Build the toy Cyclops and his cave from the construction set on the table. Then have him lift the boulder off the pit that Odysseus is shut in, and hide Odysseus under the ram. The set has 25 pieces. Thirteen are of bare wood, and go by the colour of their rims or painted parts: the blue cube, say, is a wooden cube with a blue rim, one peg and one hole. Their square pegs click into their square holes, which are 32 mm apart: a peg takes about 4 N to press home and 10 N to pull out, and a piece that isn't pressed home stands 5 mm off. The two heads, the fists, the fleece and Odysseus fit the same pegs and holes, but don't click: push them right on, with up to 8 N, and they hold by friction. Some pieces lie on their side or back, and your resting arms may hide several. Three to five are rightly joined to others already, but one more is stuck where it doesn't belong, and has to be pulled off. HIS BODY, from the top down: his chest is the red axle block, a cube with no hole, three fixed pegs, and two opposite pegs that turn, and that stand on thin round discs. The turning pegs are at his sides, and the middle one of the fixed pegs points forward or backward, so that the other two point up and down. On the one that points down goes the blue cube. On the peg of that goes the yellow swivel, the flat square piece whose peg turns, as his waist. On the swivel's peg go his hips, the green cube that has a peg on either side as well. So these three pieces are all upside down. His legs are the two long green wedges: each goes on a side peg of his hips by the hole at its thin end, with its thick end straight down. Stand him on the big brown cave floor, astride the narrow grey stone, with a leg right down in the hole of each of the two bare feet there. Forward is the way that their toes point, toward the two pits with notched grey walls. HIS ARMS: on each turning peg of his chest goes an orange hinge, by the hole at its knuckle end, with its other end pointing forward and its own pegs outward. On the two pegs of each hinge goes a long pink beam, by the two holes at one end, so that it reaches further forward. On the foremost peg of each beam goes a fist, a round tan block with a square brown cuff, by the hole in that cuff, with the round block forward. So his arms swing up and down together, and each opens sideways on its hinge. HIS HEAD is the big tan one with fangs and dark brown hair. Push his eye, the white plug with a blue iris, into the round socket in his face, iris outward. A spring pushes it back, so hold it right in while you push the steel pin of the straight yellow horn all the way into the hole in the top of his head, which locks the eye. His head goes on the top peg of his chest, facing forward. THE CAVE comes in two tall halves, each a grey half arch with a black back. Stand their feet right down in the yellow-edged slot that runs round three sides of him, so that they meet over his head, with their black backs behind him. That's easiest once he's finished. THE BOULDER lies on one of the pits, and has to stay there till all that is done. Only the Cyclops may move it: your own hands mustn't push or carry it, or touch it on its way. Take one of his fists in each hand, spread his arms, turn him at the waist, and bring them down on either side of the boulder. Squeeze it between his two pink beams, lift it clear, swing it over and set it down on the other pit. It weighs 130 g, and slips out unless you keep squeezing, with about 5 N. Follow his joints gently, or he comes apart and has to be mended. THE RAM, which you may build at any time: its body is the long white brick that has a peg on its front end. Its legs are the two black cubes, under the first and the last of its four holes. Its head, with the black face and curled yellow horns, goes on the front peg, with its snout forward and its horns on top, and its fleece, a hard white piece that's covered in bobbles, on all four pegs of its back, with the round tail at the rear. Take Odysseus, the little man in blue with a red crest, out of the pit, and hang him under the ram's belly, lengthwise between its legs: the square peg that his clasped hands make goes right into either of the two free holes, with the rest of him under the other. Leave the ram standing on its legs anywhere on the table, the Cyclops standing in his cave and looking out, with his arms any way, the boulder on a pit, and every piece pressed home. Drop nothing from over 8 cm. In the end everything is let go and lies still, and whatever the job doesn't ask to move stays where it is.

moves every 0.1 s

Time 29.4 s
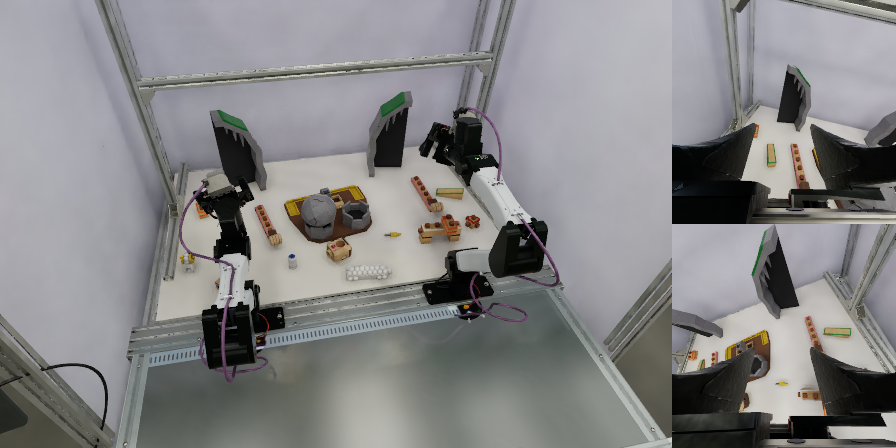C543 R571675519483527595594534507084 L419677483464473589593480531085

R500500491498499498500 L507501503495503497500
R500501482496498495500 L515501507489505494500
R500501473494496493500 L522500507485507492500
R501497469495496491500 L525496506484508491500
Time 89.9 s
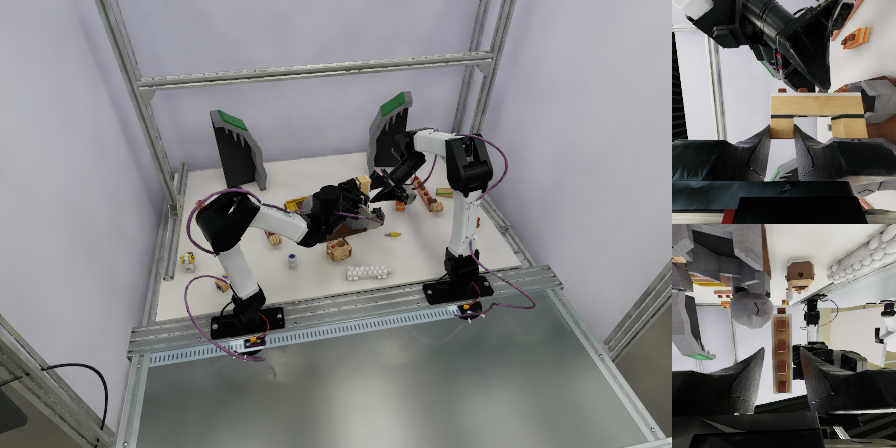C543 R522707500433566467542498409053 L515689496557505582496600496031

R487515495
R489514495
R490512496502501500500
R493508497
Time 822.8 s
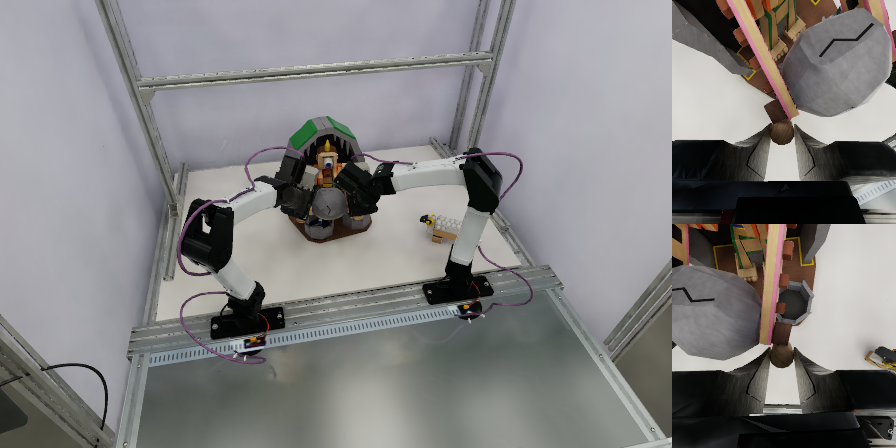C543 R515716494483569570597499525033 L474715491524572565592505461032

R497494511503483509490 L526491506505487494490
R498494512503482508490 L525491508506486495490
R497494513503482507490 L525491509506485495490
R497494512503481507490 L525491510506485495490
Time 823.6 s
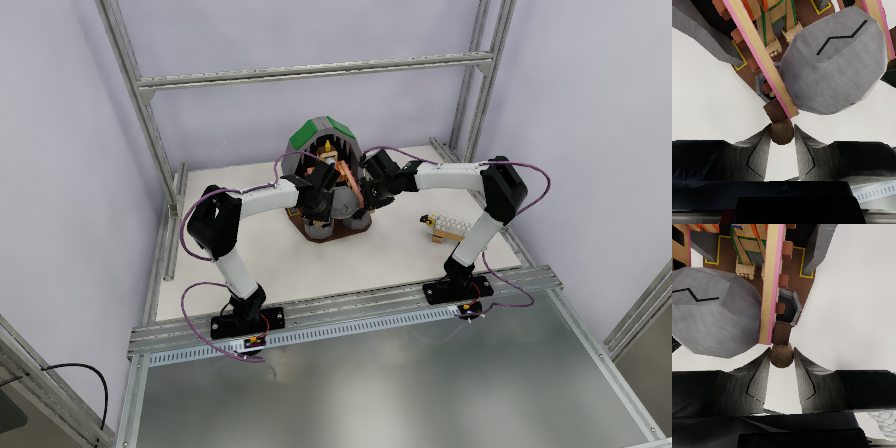C543 R525716501466570563588499548033 L487716488508572569599505484032

R497497511503480507490 L524491514507483495490
R496498511503480507490 L524491515507483495490
R497498511502479506490 L524491515507483495490
R497499510502479506490 L523491516508483495490
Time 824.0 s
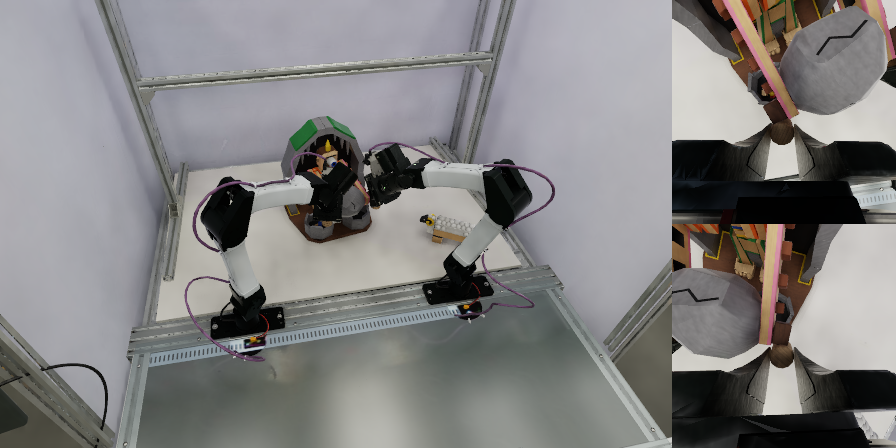C543 R529716506458569559581499559033 L493716488499572569600504497032

R497499509501479506490 L523491517508483495490
R497500509501479506490 L522491518508483495490
R497501508501479505490 L522491518508483496490
R496503508500478505490 L521491520509483496490
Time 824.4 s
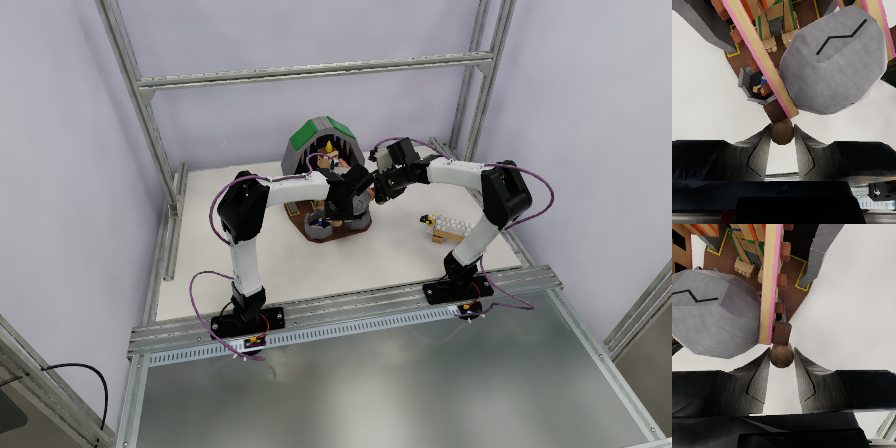C543 R534716511451569554573499568033 L500716488491573568599503509032

R496503509500478504490 L520492522509482497490
R495503509499478504490 L519492523510482497490
R496502509499478503490 L519491523510482497490
R495502507498479503490 L517491523510483497490
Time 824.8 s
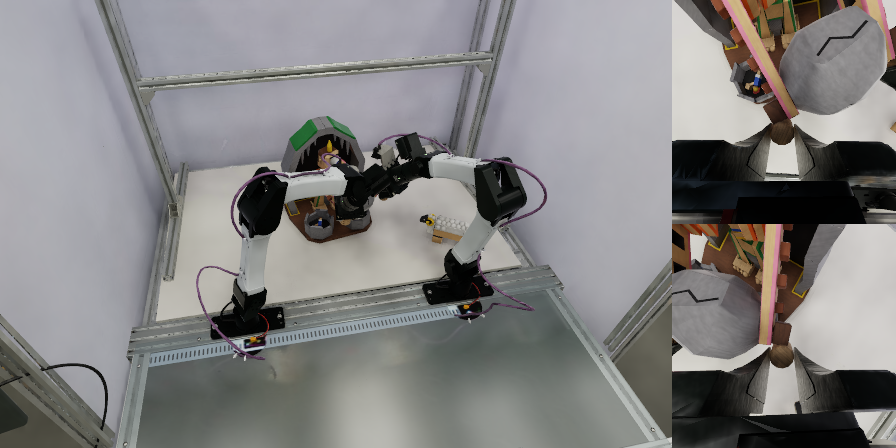C543 R536716517445568548564498577033 L506716490482573566597503523032

R494503504497481503490 L514491523510484497490
R494503501497483504490 L511491522510486498490
R492504496496486504490 L507492520510490498490
R492504494496487504490 L505492519510491499490
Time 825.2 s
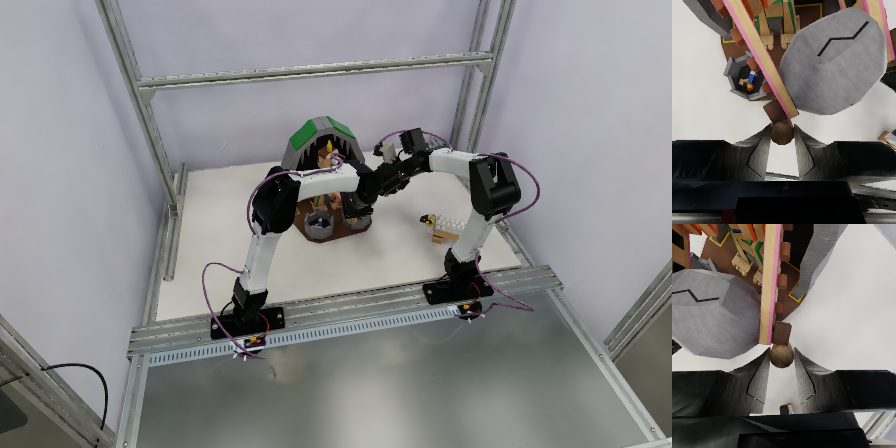C543 R538716521441568544558497582033 L510716491477573564595502531032

R491504494495487504490 L504491520511491499490
R492504496495486504490 L506491521510490500490
R492504496495486504490 L506492521510490500490
R492505494495487504490 L504492520510491501490
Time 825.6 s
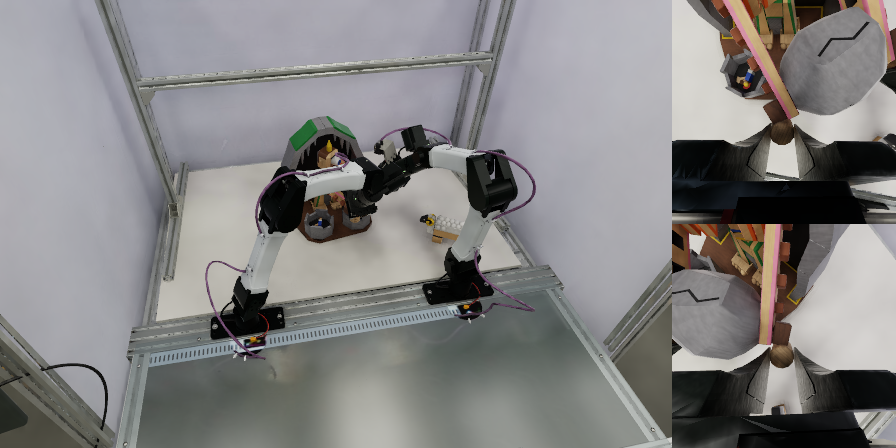C543 R539716524439568541553495585033 L513716492474573563593501538032

R491505490495489504490 L500492518511493501490
R491505488494491504490 L498491517511495501490
R490505487494492505490 L497491517510496501490
R490505486494492505490 L497491517510497501490
